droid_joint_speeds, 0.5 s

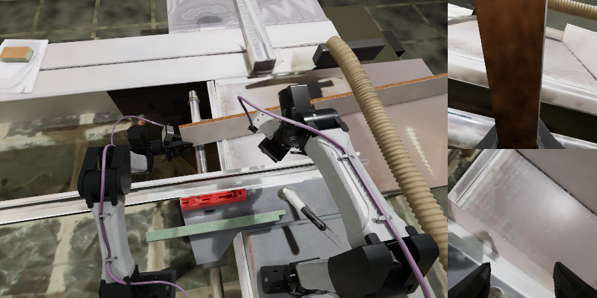R joints 6 95 85 -62 -6 -40, 365 -175 184, 29 13 -95, 71 -69 12, 48. L joints 3 148 74 53 82 6, 467 86 20, 17 -98 -5, -95 -18 26, 17. Camera 93 -6 760, 42 -5 -91, -6 -100 3

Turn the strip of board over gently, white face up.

[-0.21, 0.32, 0.31, 0.16, -0.03, 0.25, 0.46, 0.01, 0.04, 0.02, 0.10, 0.00, -0.82, 1.00]
